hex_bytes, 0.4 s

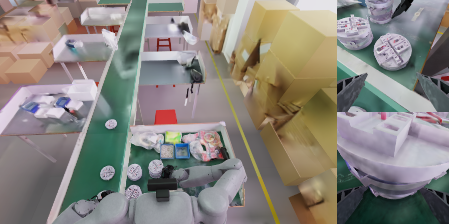R -63 1206 419, -60 71 37, 53 0 85, 83. L -326 1148 231, 57 73 38, 55 1 -83, 83. Camera 1223, 0 76 65, 100 1 0

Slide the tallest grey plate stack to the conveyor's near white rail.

8CE80A8D06E281590F023800800800800800800000
